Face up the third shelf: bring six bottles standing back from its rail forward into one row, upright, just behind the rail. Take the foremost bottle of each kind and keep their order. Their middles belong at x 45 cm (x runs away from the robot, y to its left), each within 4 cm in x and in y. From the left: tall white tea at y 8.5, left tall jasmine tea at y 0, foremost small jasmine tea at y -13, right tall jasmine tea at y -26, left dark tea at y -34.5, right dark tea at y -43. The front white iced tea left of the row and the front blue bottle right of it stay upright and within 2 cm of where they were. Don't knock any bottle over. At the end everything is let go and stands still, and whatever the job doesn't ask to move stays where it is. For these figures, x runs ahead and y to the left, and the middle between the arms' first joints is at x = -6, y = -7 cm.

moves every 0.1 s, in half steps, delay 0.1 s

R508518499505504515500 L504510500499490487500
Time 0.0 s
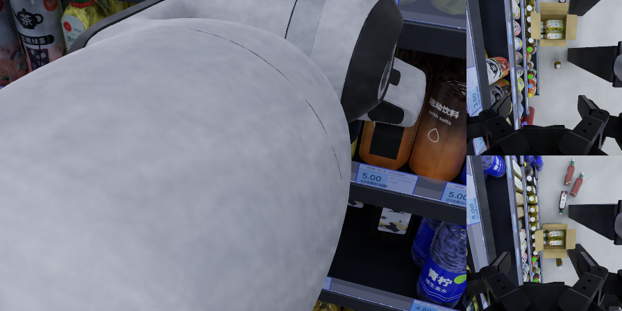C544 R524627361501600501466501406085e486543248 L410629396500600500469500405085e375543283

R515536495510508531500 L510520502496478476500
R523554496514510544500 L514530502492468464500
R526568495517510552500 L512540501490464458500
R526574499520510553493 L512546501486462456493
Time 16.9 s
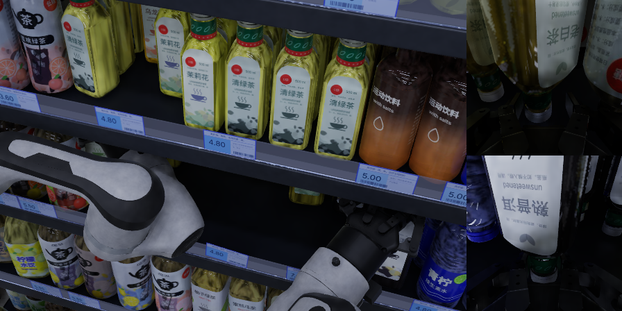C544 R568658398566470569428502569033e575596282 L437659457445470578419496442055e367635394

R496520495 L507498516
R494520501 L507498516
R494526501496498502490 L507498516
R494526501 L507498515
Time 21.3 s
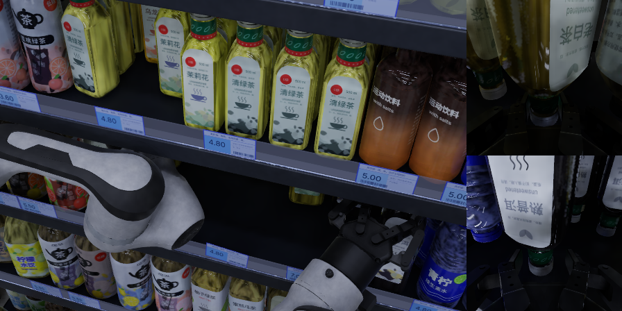C544 R563661395564469570427502568056e575597283 L438657459446470579418495442035e367633394

R460488474498504501500
R454486505496512502500
R446486531495520502500
R446490560494518507500
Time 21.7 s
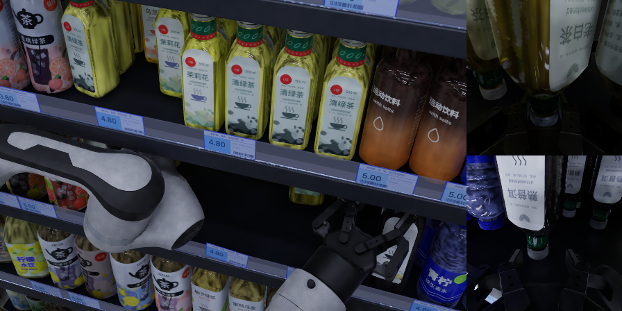C544 R557659392566469569428504570056e576599286 L438657459446470579418495442035e367633394

R448496583492514510500
R463500587492512512500
R492502594495504509500
R513504597497498508500
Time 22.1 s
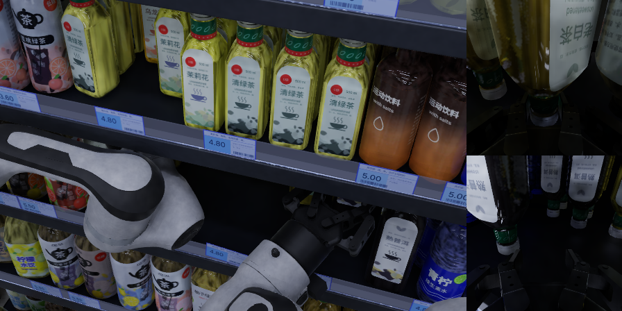C544 R547658403568474568430503571056e576606294 L438657459446470579418495442035e367633394

R525506598496492506500e504538498
R534504603498486505500e504528489 L515502493
R536504604500482504500 L531502486
R533502577501486506500 L531500486
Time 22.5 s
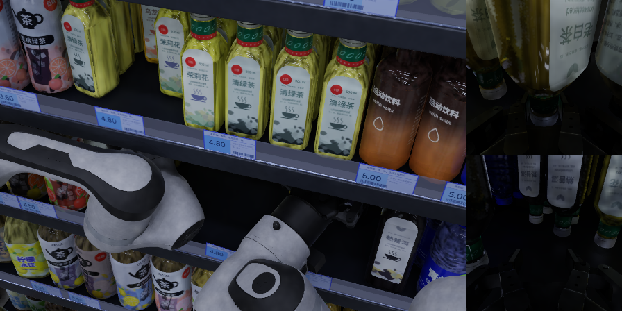C544 R548660417562474574425505566056e576609297 L438657459446470579418495442035e368633394

R532500567503486507500 L544500467502506499490
R528498562504486509500e504514489 L553498452502512499490
R523496555504486509500e503516488 L546496431500522500490
R520494548505488506500 L536496411500530500490
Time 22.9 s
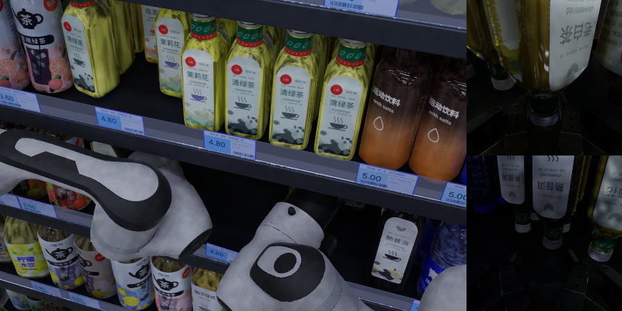C544 R551661425557475578420506560056e576609297 L445657454450470581416497446035e370634395

R517492532505492506500 L518494428498524501490
R514492520505496506500 L499492430498524501490
R511492515505498506500 L486486440501524502490
R509490511505498506500e505524482 L481484454502520504490
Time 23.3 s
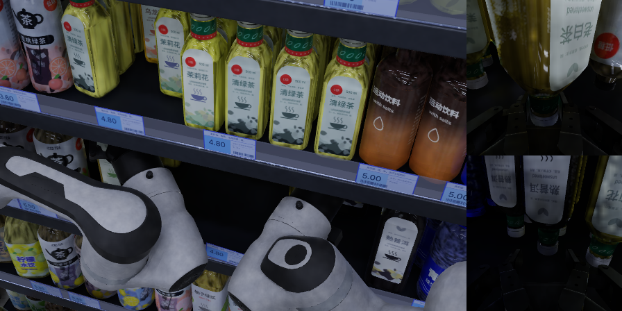C544 R552661428555475580419506558056e576609298 L448658443458472587410497456035e368634394

R509490511503498507500e504524480 L476484458502518504490
R511492510503498507500 L476484462501516502490
R514492507503500507500 L482484471503514501490
R514494502502500505500 L485490476504510500490
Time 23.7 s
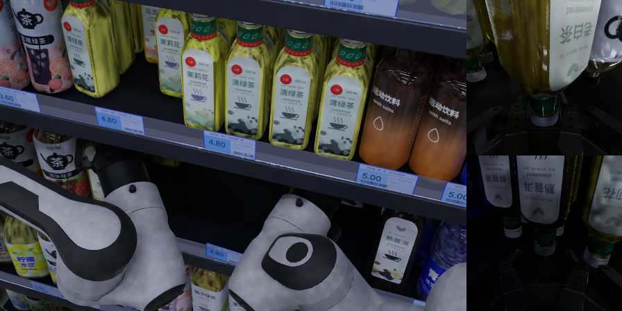C544 R552660430554475580418504557056e576611297 L445658437464472589408496461035e364632394

R508498499 L485494481504508498490
L490496487504506498490
L491500491502506499490
R496500500 L493506494
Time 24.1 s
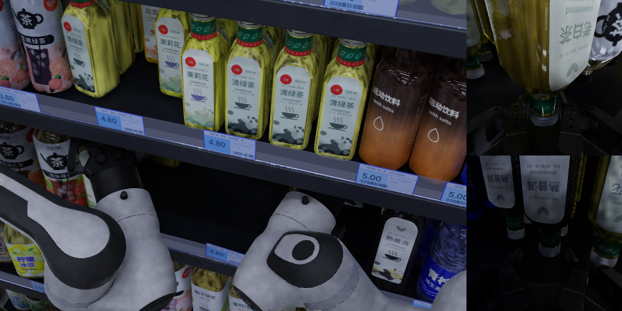C544 R554660429555475580418501557056e577613295 L444658436465472589408496462035e362631393

R496498500 L493512494
R496498500 L494516496499504498490
R496498500 L496522495
R496498500 L496522495
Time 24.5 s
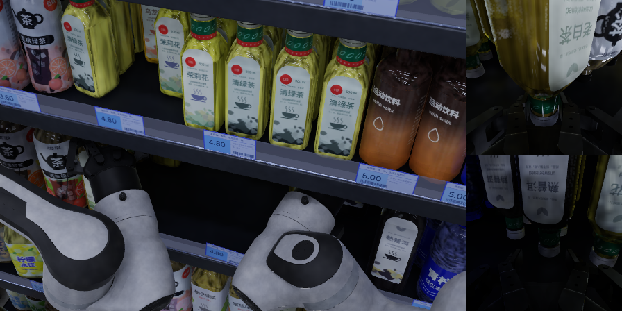C544 R554660430555475580418501557056e577613295 L444657435465471589407496463035e362630393

R496498500 L496522495
R497498499 L496522495
L496522495
L496522495
L496522495
L497522497
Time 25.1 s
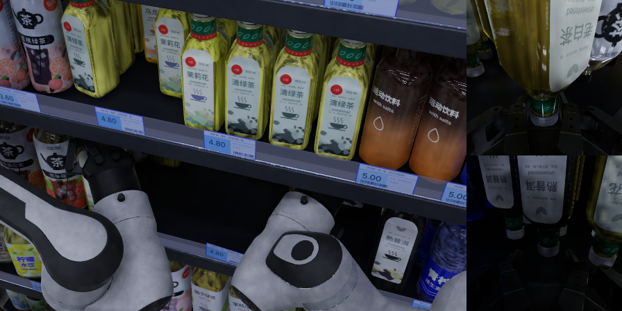C544 R553660430555475580418501557056e577613295 L443657435466470589407497464035e362630393

L497522497495502498490
L497522499493500499490
L499522498493500499490
L497522499493500499490
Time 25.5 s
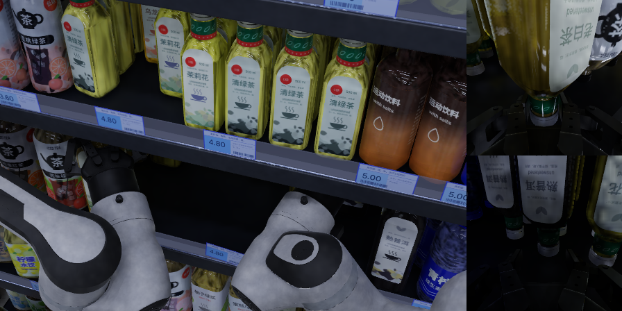C544 R553660429555475580418501557056e577613295 L443657435467470589407497464035e362629394

L497522499493500499490
L497522499493500499490
L497522499493500499490
L497522499493500499490
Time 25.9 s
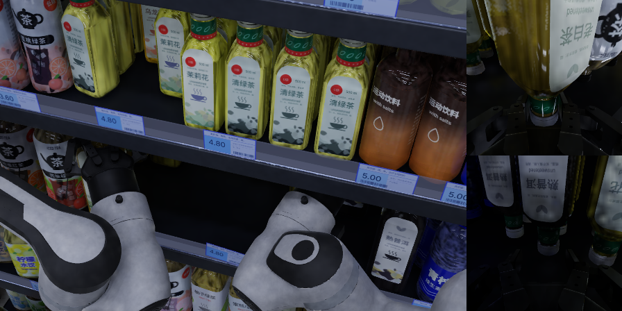C544 R553659429554475580418502557056e577612295 L443657435467470589407497464035e362629394

L498522501493500499490
L498522501493500499490
R505504511502496499500 L498516501496500500522
R511506524505490498500 L498512501496500502522
R517506536505486498500 L498506501496500502522
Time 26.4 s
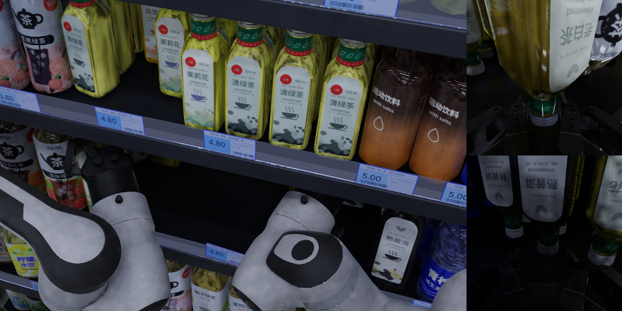C544 R553659430554475580417502556056e576612295 L443658435467470589407497465041e362629394

R523508547507484497500 L500500500498500501514
R526506547507486497500 L504494494497500499506
R524506548507488497500 L509490487
R519508542505490498500 L516490468
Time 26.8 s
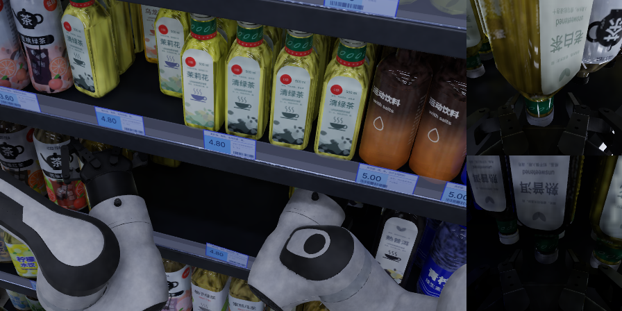C544 R557660435549472582414501552056e576611297 L443659434467470590407497465056e363629394

R515508537504492498500 L524490452
R511508528502494499500 L532498444508508512500
R508508523 L535506442516516526500
R506508517 L533510448524522538500
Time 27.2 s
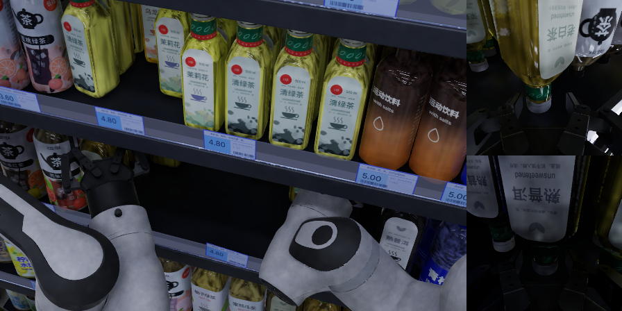C544 R558660439547471583413501550056e576610299 L445659427470469590406496468056e367628395

R507506515e497498512 L528510456529526544500
R506506513e497498512 L525504464530528548500
R505506511 L528500470530530548500e566422514
R506508508 L532500474530530548500e567422511
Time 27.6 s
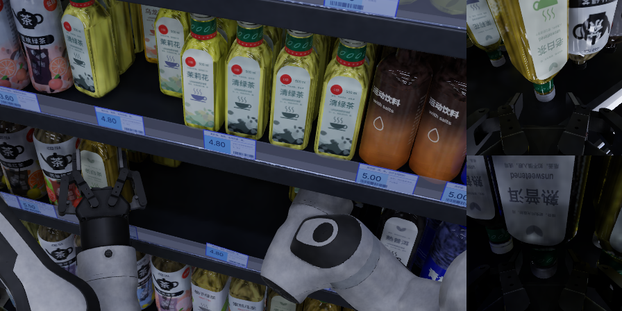C544 R558660440547471583413501549056e575610300 L446665420490455589404480479056e374621397

R505510506 L537500475530530548500
R507510506 L540500473530532548500
R505508506 L542504472531532549500
R504506505500498500460 L545508473531532549500
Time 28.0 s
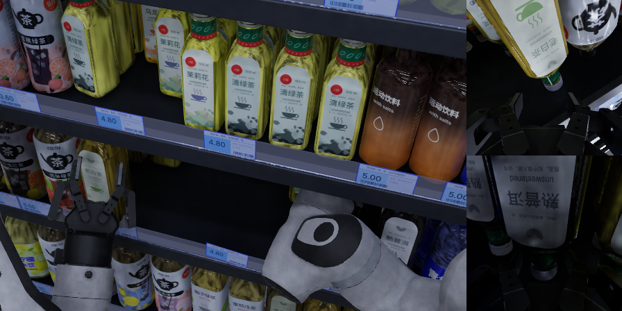C544 R559661441547471584413501549056e575610301 L448666416513444581408462489056e382612398

R502502505502498499460 L547512474529532550500
R499500503502498499460 L547512474529532550500
R498498501502500499460 L546514475529532550500
R497498499502500499465 L542514472529532550500e539448489
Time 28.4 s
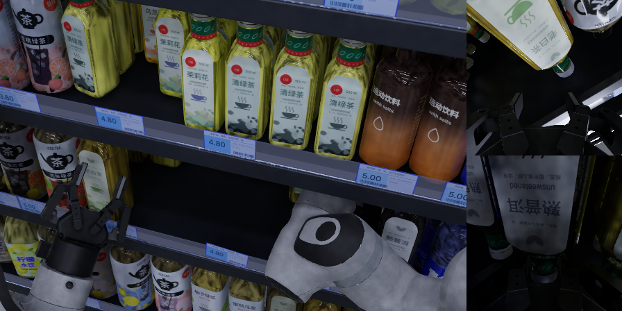C544 R559661441546471584412501548034e575610302 L450668413538439570417444496056e389604397

R499498498500500500466 L540516471529532550500e535448486
R500490500502500499466 L539520469529532550500
R500482500504500498490 L535522466529532550500
R500482500 L535524462529532550500
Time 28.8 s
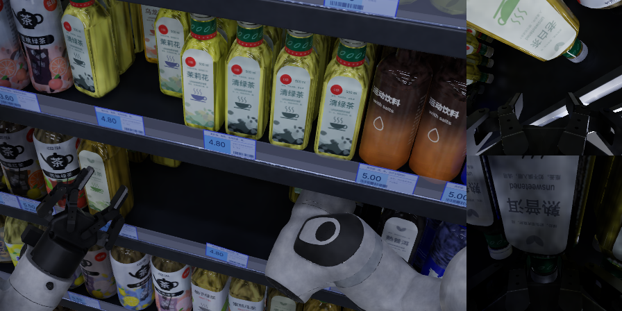C544 R559661441546471584412501548034e575610302 L451670410560443556431427499056e394597395

R500482500 L536526457532532551500
R500482500 L535528456532532551500
R500482500 L531530453532532551500
R500482500 L529532452531532549500
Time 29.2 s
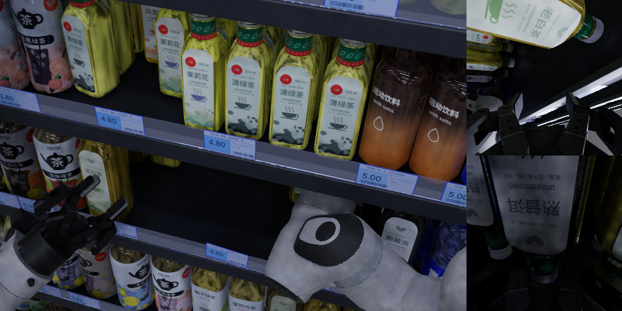C544 R559661441546471584412501548034e575610302 L453673406579452538449414498056e398589392

R500482500 L525532449531532549500
R500482500 L522532448531532549500
R500482500 L519532445531532549500e524432461
R502484499 L516532444531532549500e521430455
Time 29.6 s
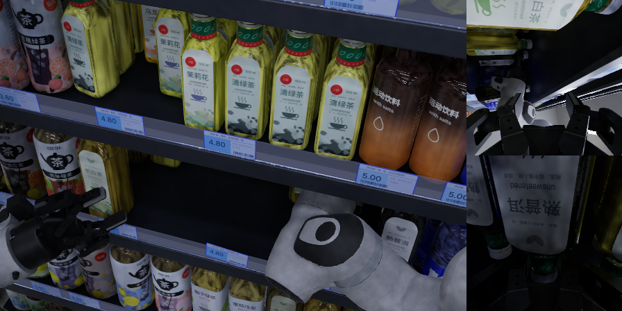C544 R559661441546470584412501548034e575610302 L454676401592468520469405492056e403580388

R502484499 L514532443531530549500
R504486498 L511532442533530549500
R504488498 L510532440533532549500
R503492497 L510532440533534549500
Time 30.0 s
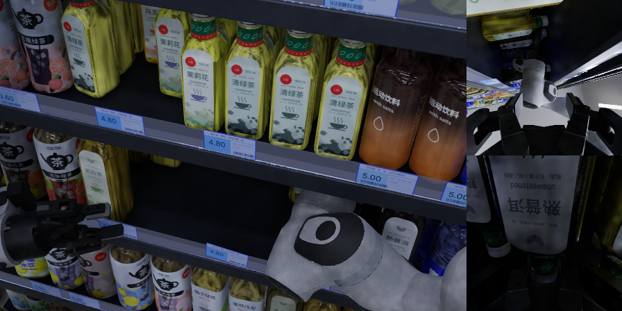C544 R559659442545469584412501548034e575610301 L455680395599488504488402483056e405571381

R501496497 L507532442532534547500
L505532443532534547500
L503532444532534547500
R497502497 L501534445532534547500
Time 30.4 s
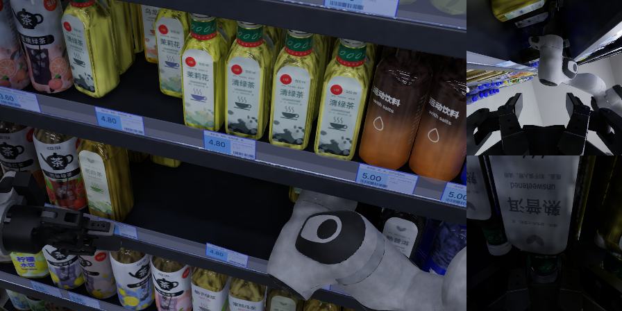C544 R559659442546469583412501548034e575610301 L455684390599510489506405471056e408562372

R497502497 L501534445531536545500
L500526456526528532500
L500524461523526531500
L494526463522524529500
